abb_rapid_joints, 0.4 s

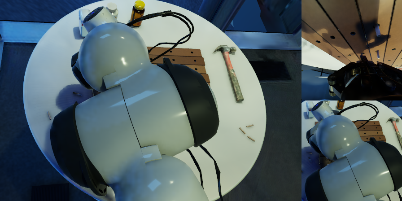R joints 34 49 -26 -96 -17 116 131, 590 -25 51, -22 -65 -73, 95 -31 -1, 4. Camera 105 192 850, 48 -22 -85, -6 -98 21
MoveAbsJ [33.5,48.7,-25.8,-96.2,-17.3,115.7,130.7], vmax, fine, tool0;
g_MoveTo 4.1;

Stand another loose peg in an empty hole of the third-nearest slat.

MoveAbsJ [33.1,49.2,-25.8,-94.3,-18.6,113.3,132.0], vmax, fine, tool0;
g_MoveTo 0.0;
